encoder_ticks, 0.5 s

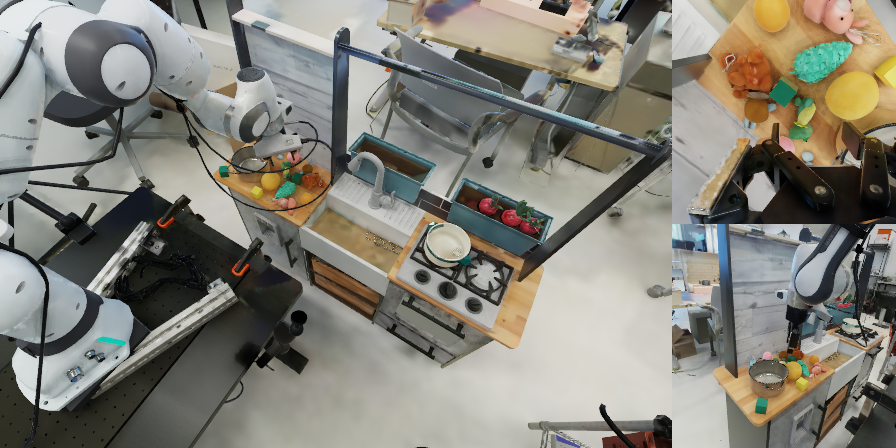R joints 7 52 -2 -101 -2 161 -41, 666 55 99, 13 -3 -99, -75 66 -12, 68. Camera 134 -515 926, 44 29 -85, 56 -83 0
2129,2636,2020,898,2029,3877,1580,68

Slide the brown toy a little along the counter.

1965,2651,2145,872,2140,4029,1593,55
